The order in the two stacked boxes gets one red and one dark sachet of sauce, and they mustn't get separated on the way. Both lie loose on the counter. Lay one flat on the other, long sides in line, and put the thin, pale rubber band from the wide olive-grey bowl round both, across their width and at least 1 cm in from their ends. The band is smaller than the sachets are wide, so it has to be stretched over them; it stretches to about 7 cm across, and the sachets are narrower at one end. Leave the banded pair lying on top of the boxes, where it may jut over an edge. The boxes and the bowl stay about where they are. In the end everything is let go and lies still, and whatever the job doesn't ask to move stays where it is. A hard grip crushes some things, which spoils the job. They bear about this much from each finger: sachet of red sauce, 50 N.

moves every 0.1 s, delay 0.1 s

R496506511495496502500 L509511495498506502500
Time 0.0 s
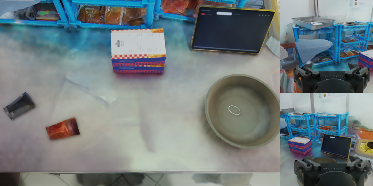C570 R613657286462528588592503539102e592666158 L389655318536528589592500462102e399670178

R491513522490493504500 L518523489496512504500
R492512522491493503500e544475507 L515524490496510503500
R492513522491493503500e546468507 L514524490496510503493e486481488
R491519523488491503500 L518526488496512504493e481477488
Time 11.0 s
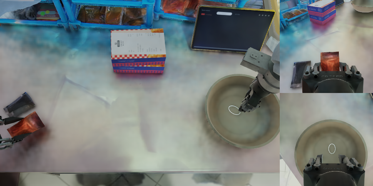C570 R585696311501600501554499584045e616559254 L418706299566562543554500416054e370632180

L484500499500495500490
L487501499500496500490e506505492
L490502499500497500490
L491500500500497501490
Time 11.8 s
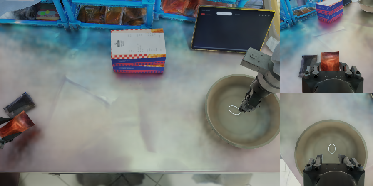C570 R585696311501600501554499584045e616559254 L410706299562562548561501421054e372634176

L497501500
hold
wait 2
R501513501 L496504514
R502526502 L492507528
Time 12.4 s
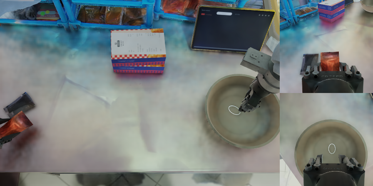C570 R585698312501600502554498584045e615559256 L410707300562562549562500421054e371634178

R501524500e486503518 L491505525
R501522500e482499519 L491507523
R505523502 L493508524
R504524499499499499500 L491506525
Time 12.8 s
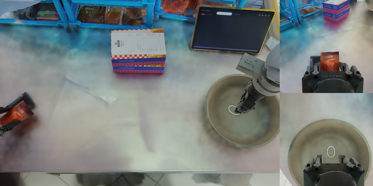C570 R586707312501600502553498584045e611561262 L408709312562562549562501421054e368633188

R502520500e484504517 L492509518
R500517501e481499517 L493509514
R504514500 L495508511
R503511499 L496506509
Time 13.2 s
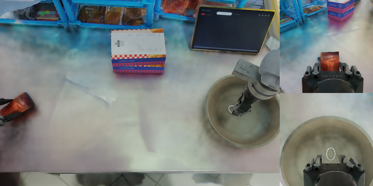C570 R586714313501600501553498585045e607563268 L406712318561562549562500421054e366633196

R502506499 L497506505
R500502499e485494507 L498506502
Re482491508 L498506501
R503500500 L498506501
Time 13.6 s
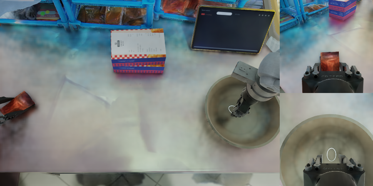C570 R586716313500600501553499585045e605563270 L406714319561562549562500421054e366634198

R502500499 L498506501
L498506501
Re489495504 L498505500
Re489495504 L498503500500499500520
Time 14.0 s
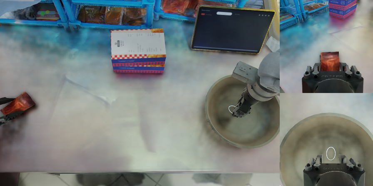C570 R586716313500600501553499585045e602562271 L406716319561562549562500421054e366635198

L499501501500499500520
L499501500500500500516
L500500500500500500505
hold
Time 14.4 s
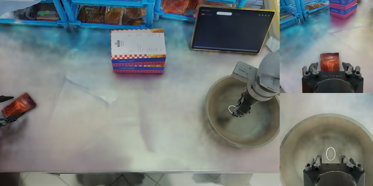C570 R587716312501600501553498585045e601561272 L405716319561562549562501422073e366635198

hold
hold
hold
hold
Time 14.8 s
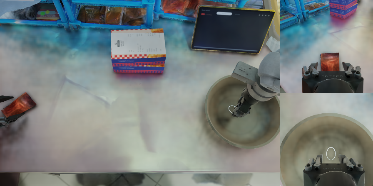C570 R587716312501600501553498585045e600561272 L405716319561562549562500422073e366636198

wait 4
L500502500
L500504500
L500505500
L499505500
L499505501
L498505501
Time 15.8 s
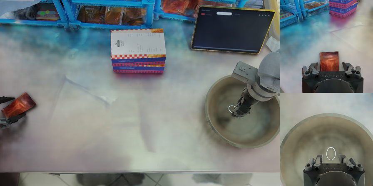C570 R587716312501600501553498585045e600561272 L406718319561562549562500422073e367636198

L498504501
L499505500
L500500500
L500500500
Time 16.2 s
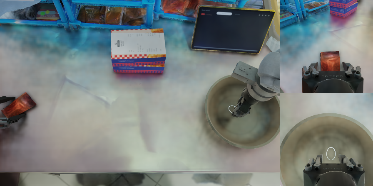C570 R587716312501600501553498585045e600561272 L406719319561562550563501422073e367637199

hold
hold
L500500500500500500487
L500500500500500500487
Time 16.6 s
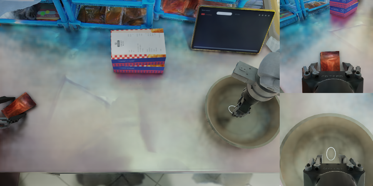C570 R587716312501600501553498585045e600561272 L406719319561562549563500422070e367637199

L500499500500500500474
L499500500500500500481
L499500500500500500488
L499500500500500500489
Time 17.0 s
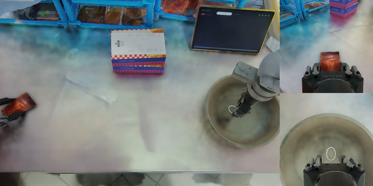C570 R587716312501600501553498585045e600561272 L406718320561562549563500422056e367636199

L499495500500500500489
L499490500
L501476500
L503466500
L503476501
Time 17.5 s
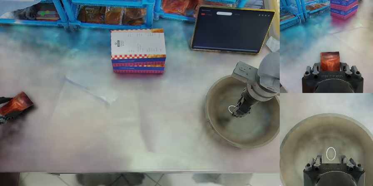C570 R587716312501600501553498585045e600561272 L405711319561562550563500422056e366634198

L504491501
L503499499
L503498500
L502498500
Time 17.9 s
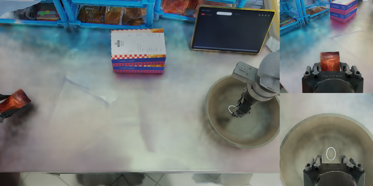C570 R587716312501600501553498585045e600561272 L405709319561562549563500422056e365632197

L502498501
L502499500
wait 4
R500502500
R500504500
R500506500
R500505501
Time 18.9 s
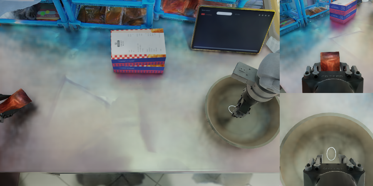C570 R587717312501600501553499585045e600562272 L406709319561562549563500422056e365632197

R500504502
R499505502e494501505
R500500500
R500500500
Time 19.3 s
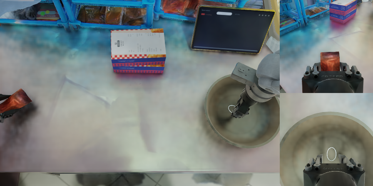C570 R586717312501600501553498585045e599562273 L406709319561562549563500422056e365632197

hold
hold
R500500500500500500486
R500500500500500500486
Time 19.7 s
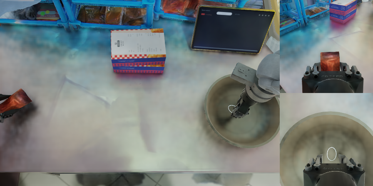C570 R586717312501600501553499585042e599562273 L406709319561562549563500422056e365632197

R500500500500500500481
R500500500500500500488
R500500500500500500493
hold
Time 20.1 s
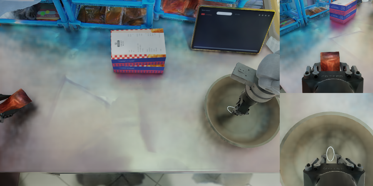C570 R586717312501600501553499585024e599562273 L406709319561562549563500422056e365632197

hold
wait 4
R500493500
R500486500
R500471500
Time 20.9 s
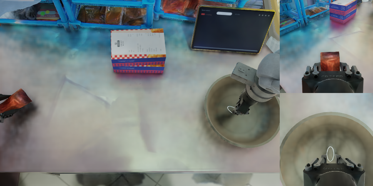C570 R586715312501600501553498585024e599559272 L406709319561562549563500422056e365632197

R501461499
R501473501
R501491501
R501499497
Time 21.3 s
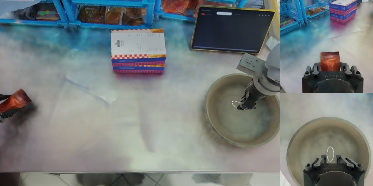C570 R586705313501600502553498585024e598553267 L406709319561562549563500422056e365632196

R500499498
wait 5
R498492499500500501500 L514500501500497500490
R495484499500500502500 L529500502500494500490
R494479500501499503500 L541500500500493500490
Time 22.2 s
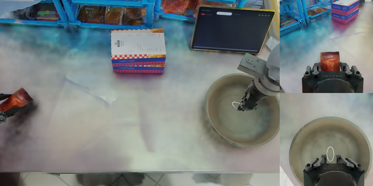C570 R585702312499600501553499585024e599552265 L410709320558562553567500426056e366634194

R497486500 L528498500501496500490
R495491499502499505500 L529498500501497500490
R491492497502498509500e510496488 L530499503500494500490
R490491497502498510500e514498486 L542499499499494499490
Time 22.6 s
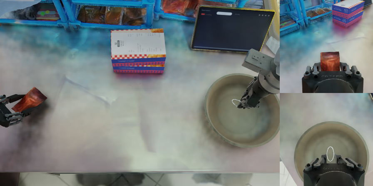C570 R582697311491600503551501586024e601549261 L422710320553562558573501432056e369638190

R495494499501499506500 L528498500500496500490
R493496498501499506500 L529497501501496500490
R489496498502497508500 L531499503500493500490
R488495497503497510500 L542499500500494499490
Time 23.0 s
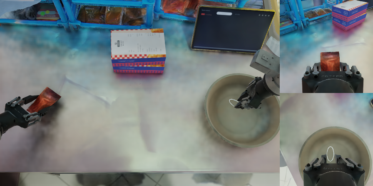C570 R579695311481598505547504588024e605549256 L433710320547562562580501439056e373644187

R492497497502499506500 L529497500501497499490
R492497497501499506500 L528497500501496499490
R489496498502498509500 L530499503500493501490e505511507
R489495498502498510500 L542498501500494499490e505513511
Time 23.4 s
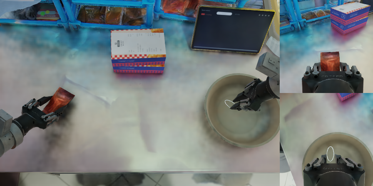C570 R575693310471595508544507589024e610550253 L444710321541562567585500447056e377651187

R493497498501499506500 L528498500
R492497499502498506500 L528499500500496500490
R489496498503497509500 L531500503500493501490e512521512
R488495496502498510500e520512488 L544497500500494499490e515524515
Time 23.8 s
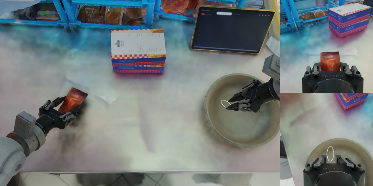C570 R571691309460591509540508591024e614552250 L456710321535562570589501455056e381658190

R493497498501499506500 L527498500500496500490
R491496500502498507500 L528498500500496499490
R488495499502497509500 L530499503500494500490e520523514
R488495498502498509500 L541498501500494499490e518522523
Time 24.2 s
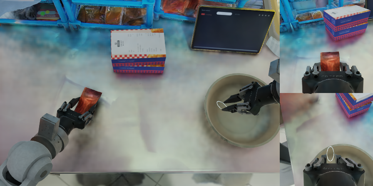C570 R566690307450586510536511593024e620556246 L468710321529562573593501463056e388667194

R493497500502499506500 L527498501501496500490
R492496499502499507500 L528500500500496499490
R489495498502498509500 L531500502500493500490e521519523
R488496498502497509500 L540501501500493500490e528523526
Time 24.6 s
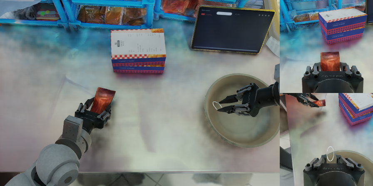C570 R562688306441580511533512594024e623560244 L479709321522562575596500472056e397675201

R493498500502498506500 L526501501500497500490
R493497500502499507500e511513494 L525502501500496500490
R490495499502498509500 L528503503500492501490
R488495499502498510500 L539504500499493499490e538519521
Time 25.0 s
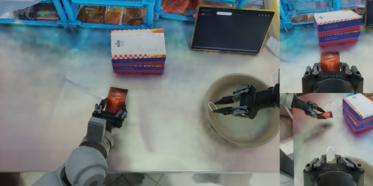C570 R558686305432573511528512595024e627565243 L491709321515562577598500481056e408682207

R486494499503497512500 L529509502500495500490e521509524
R484493497504496514500 L523513503500497501490
R483493496504497514500 L512520500
R482493496503497514500 L504522500e489496513
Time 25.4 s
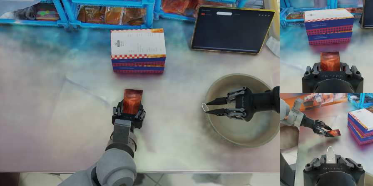C570 R551683304419558510521511597024e631573242 L501713321511562578599499486056e417686213

R482493496503496515500 L498516500500500501519e482493517
R483493498503496515500e510531502 L497505502501500502519
R484494497503497515500e510533501 L500500501500500501515
R483493498504497515500 L500501500500500501505e490495514
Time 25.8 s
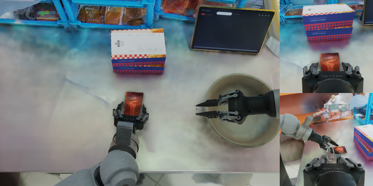C570 R543679302408539507512510599024e634583244 L501717321510562578599500487073e414685217

R483493497503496515500 L501488500500501500500e490494518
R483494496503496514500e502531507 L500475500
R483496496503496514500e503535505 L505471496498504492493
R484493497503497515500 L509475494495508485493
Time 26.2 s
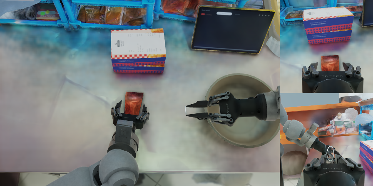C570 R535675299402518502504506600024e635594247 L502711320515563576599496484072e410682221

R483494497503497515500 L505479493494509484488e458476513
R482495496503496514500 L508480492494509484492e456472516
R490498499502498508500 L507480494495508485488
R499500502501501503500 L508481492494508485492
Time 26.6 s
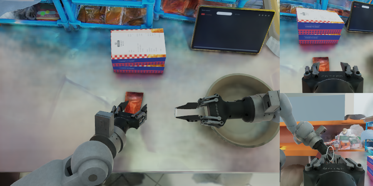C570 R528673298400500498498502600024e635605250 L506703317540564566592471472059e396674224

R503500503 L506483491494508485488e466471504
R502501502 L506483491494509485492e465468505
R501501502 L505484493494509485488
R501501502 L505485494494508485492
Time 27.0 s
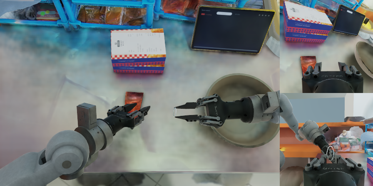C570 R529673298400500498498502600024e635608249 L510695312563558552577448464046e385664224

L504488493493508485488
Re502504496 L505488492493508485492e482477504
Re502504496 L503489494493507486488e483477508
L503488495493508486492
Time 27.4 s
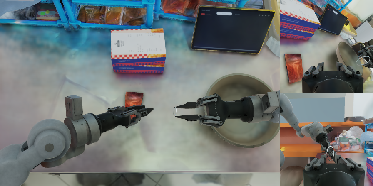C570 R529673298400500499499502600024e635608248 L514688308581545538558428462033e379657224

L505488494493508485488
L504488496493507485492
L504489495492508486488e496491513
L505488496492508485492e497490517
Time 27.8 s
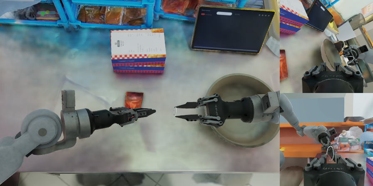C570 R529673298400500499499502600024e635609248 L517681303594528521534413464020e378655226

L503491497494507487489
L503494497494506489493
L503494498495504491500e500495514
L501498501497502496500e495488514
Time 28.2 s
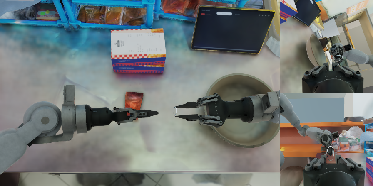C570 R529673298400500499499502600024e635609248 L520676300599512510514406469010e378654231

L499500501498502498500
L501497500498502496500
L502498500497502495500
L501498500497502496500e497489514
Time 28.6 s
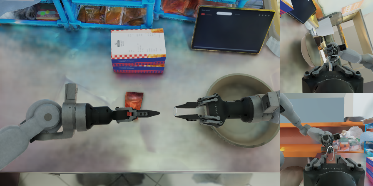C570 R529673298400500499499502600024e635609248 L520674299600507505508404472009e378652235

L500499501498501497500e495485516
L499500501499501498500
L501500500498502497500
L501499502
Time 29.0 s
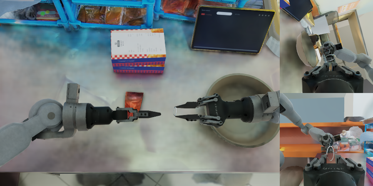C570 R529673298400500499499502600024e635609248 L521673298600501502502404474009e378650238

L500501503e497491508
L499502502e496490507
L498502502
L499502502
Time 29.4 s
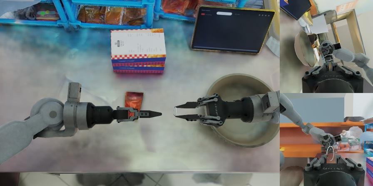C570 R529673298400500499499502600024e635609248 L521673298600501501501403474009e378649240

L498501503
L499501502
L499501501
L500501501
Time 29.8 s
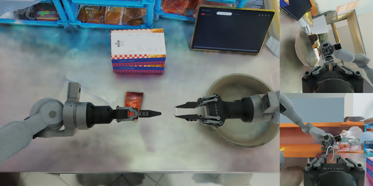C570 R529673298400500499499502600024e635609248 L521673299600501502502403474009e378649240

hold
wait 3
L508500501
L515501503
L517500502
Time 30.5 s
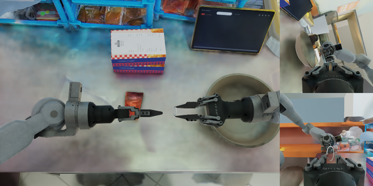C570 R529673298400500499499502600024e635609248 L524673299600501502502403474009e379649242

L514500503e505499513
L514500502e504496515
L515501501
L514501500
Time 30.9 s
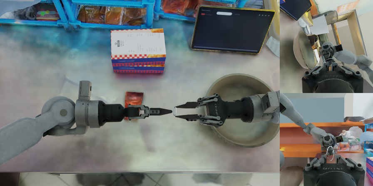C570 R529673298400500499499502600024e635609248 L530673300600501502502403474009e382650246

L511500500
L506500501500500500506
L502500500500500500506e499496505
Le498495504
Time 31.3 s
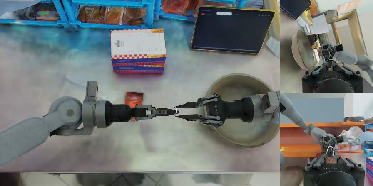C570 R529673298400500499499502600024e635609248 L533673300600501502502403474014e384651248

hold
hold
hold
hold
L500500499500500500518
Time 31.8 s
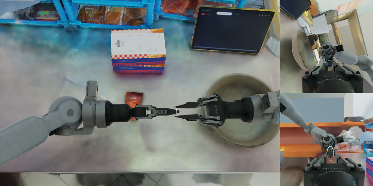C570 R529673298400500499499502600024e635609248 L533673300600501502502403474015e384650249

L500500499500500500518
L500500499500500500513
hold
hold
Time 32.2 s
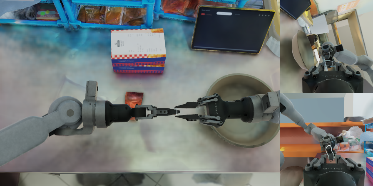C570 R529673298400500499499502600024e635609248 L533673300600501502502403474032e384650249

hold
hold
L500500500500500500515
L500500500500500500514
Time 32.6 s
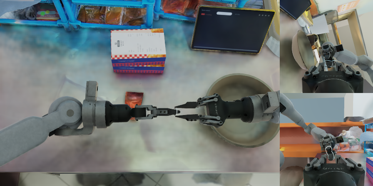C570 R529673298400500499499502600024e635609248 L533673300600501502502403474037e384650249

L500500500500500500510
hold
hold
hold
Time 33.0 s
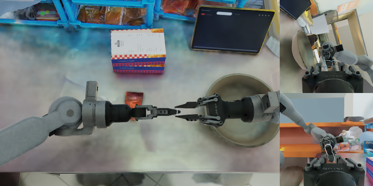C570 R529673298400500499499502600024e635609248 L533673300600501502502403474046e384650249

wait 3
R500500500500500500522
R500500500500500500522
R500500500500500500516
R500500500500500500505
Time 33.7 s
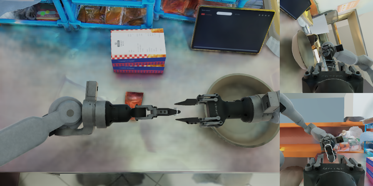C570 R529673298400500499499502600044e635609248 L533673300600501502502403474046e383650248

hold
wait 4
R509501501500500499505 L490500500
R518502501500501499505 L479500500
R511505505496508496506 L471502504505496505500
